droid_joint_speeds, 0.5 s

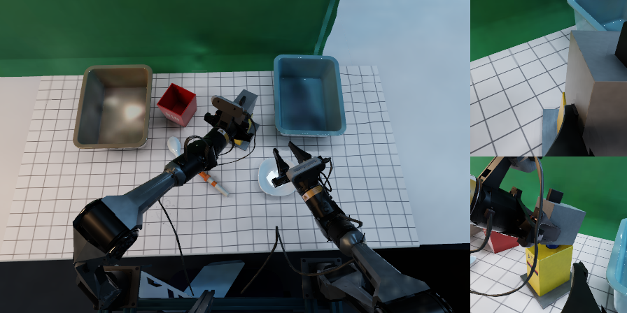R joints 10 75 -17 -17 -46 11, 327 -178 190, 90 42 -14, 42 -91 0, 39. L joints -42 114 -85 58 13 -63, 451 -60 149, 73 -41 -54, -49 -87 0, 48. Camera 73 -32 878, 33 -2 -94, -3 -100 1

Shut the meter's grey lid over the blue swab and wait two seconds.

[0.00, 0.00, 0.00, 0.00, 0.00, 0.00, 0.59, 0.00, 0.02, 0.07, 0.25, -0.03, -0.26, 0.53]
